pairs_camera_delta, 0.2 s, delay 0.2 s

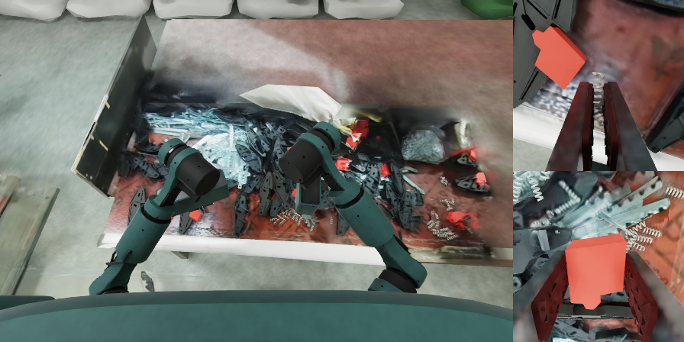R 121 63 660, 2 43 90, -11 90 -43, 29. L -144 105 666, 0 49 87, 93 -32 18, 4. Base. Head 0 60. Camera 684, 0 -50 -87

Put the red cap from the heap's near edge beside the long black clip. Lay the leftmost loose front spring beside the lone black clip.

R: position x=-110 y=+29 z=-16 rotation rx=-2.8 ry=-3.2 rz=-1.6 grip=-17 | L: position x=-117 y=-9 z=+7 rotation rx=-0.2 ry=+1.4 rz=+2.6 grip=-4 | base forward=+0 left=+0 turn_left=+0.0
